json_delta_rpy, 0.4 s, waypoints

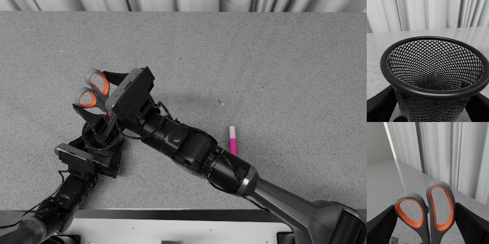R 286 151 305, 51 85 -16, 84 -53 -12, 77. L 269 190 45, 89 -37 -25, -38 -92 0, 84. Camera 53 -1 835, 32 -1 -95, -1 -100 1

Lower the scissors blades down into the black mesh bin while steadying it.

{"right": {"position": {"x": 37.9, "y": 59.6, "z": -25.2}, "rotation": {"roll": -3.6, "pitch": 6.4, "yaw": -1.1}, "grip": 0.37}, "left": {"position": {"x": 0.1, "y": -0.1, "z": 0.0}, "rotation": {"roll": 0.0, "pitch": -0.1, "yaw": 0.0}, "grip": 0.42}}
